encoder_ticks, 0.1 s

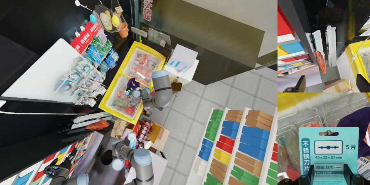R joints -42 -103 -152 0 77 53, 383 -252 156, 33 2 -94, -12 -99 -6, 54. L joints -44 -54 -111 -87 69 42, 375 442 594, 46 -3 -89, -1 -100 3, 87. Camera 172 -158 1378, 11 -13 -99, -79 -62 0
1571,872,314,2047,2923,2654,54,1546,1435,787,1062,2838,2528,87

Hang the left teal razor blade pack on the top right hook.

1502,951,330,2031,2888,2555,14,1546,1435,787,1062,2838,2528,87
